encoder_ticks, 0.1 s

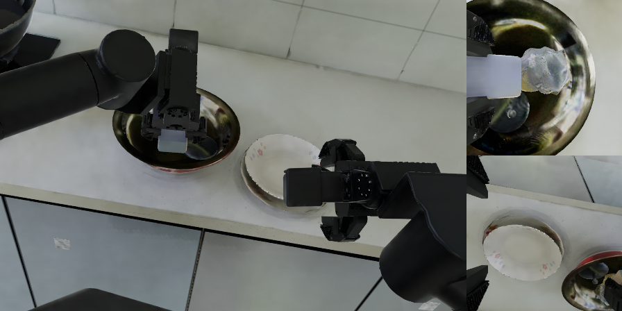R joints -115 -70 96 -134 -9 52 59, 512 -230 133, 59 14 -80, 78 18 60, 82. L joints -107 14 -99 -60 159 32 71, 643 48 73, 46 6 -89, 15 -99 1, 47. Camera -18 -27 708, 71 -5 -70, 9 -98 17
743,1253,3143,523,1950,2635,2714,82,831,2212,922,1365,3861,2408,2851,47

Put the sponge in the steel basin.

743,1253,3143,523,1950,2635,2714,82,843,2205,914,1371,3846,2403,2838,2
